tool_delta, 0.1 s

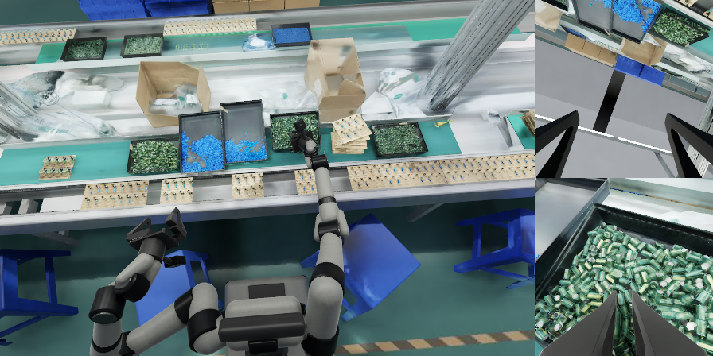R 94 1039 711, -50 41 76, 84 -1 55, 16. L -297 714 222, -7 39 92, -93 32 -21, 89. Camera 1090, -1 90 43, 100 2 0

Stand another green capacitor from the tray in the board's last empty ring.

R495498504501500500501 L500500500500500500499
